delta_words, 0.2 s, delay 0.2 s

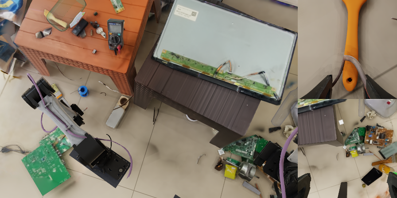R 348 745 29, 25 89 37, 82 1 -57, 90. L -390 1351 284, -32 87 38, 74 -2 67, 36. Camera 1021, 0 97 25, 100 0 0

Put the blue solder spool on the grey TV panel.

R right 0 L right 21 up 52 near 26 tipnear 1 ccw 1 tipleft 1 open 2
